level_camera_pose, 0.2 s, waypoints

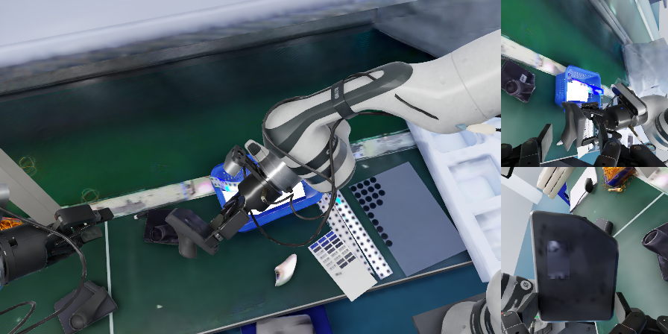R -84 855 285, -71 46 -52, 1 75 66, 85. L -259 709 259, 61 59 53, 54 -80 27, 56. Camera 1045, 0 89 46, 100 0 0
R479714321429546448501575566085 L435677315561559553554420527056

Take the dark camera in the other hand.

R480710322422534447498583555045 L439681317571548552540412526056
